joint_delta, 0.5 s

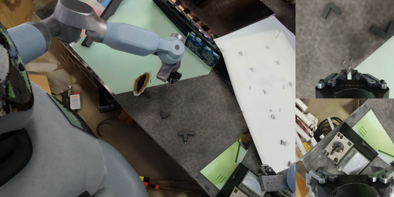R joints -2 29 -49 77 -26 32 -63, 459 -420 141, 0 0 -100, 62 78 0, 103. L joints 1 -68 58 -58 42 -23 58, 555 134 40, 12 1 -99, -33 94 -3, 10. Camera 105 -222 1100, 27 31 -91, 76 -65 0

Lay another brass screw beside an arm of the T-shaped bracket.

R500500500500500500500501 L510493500543554463459499
